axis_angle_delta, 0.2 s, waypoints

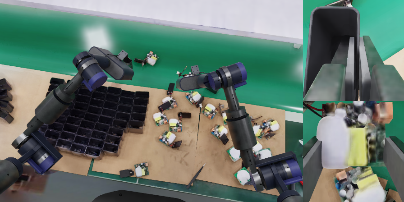R 630 -109 84, 45 16 -88, 34 -94 0, 42. L 637 150 124, 47 -31 -82, -55 -84 0, 3. Camera 7 -38 1205, 42 6 -91, 15 -99 0

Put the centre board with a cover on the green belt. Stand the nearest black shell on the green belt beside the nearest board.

right position: 5.9 0.5 -1.7; rotation: 0.30 -0.32 0.90 2.2; gripper: 0.0
left position: 5.8 1.2 -2.3; rotation: 0.00 0.00 1.00 6.9; gripper: 0.0
